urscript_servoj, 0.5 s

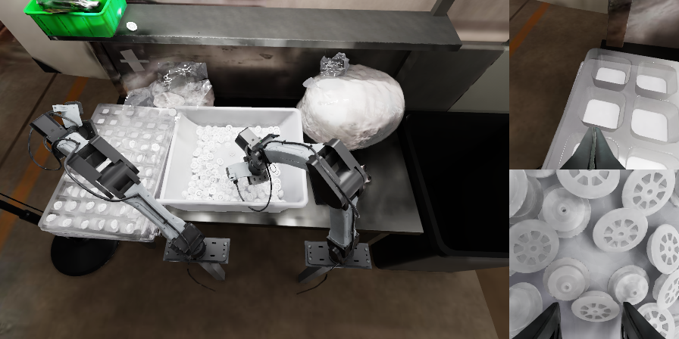R joints 46 111 72 -40 -6 -64, 260 63 30, 6 22 -97, 93 33 14, 39. L joints 57 126 97 -9 40 26, 406 655 139, 86 15 -49, 19 -98 2, 0. Camera -178 38 901, 48 1 -88, 4 -100 0
servoj([0.8048, 1.9299, 1.2614, -0.6954, -0.1089, -1.1152]) # right
rq_move(153) # right
servoj([0.9965, 2.2033, 1.6882, -0.1637, 0.6905, 0.4518]) # left
rq_move(255) # left

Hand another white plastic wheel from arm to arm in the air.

servoj([0.8048, 1.9374, 1.2786, -0.7014, -0.1074, -1.1155]) # right
rq_move(152) # right
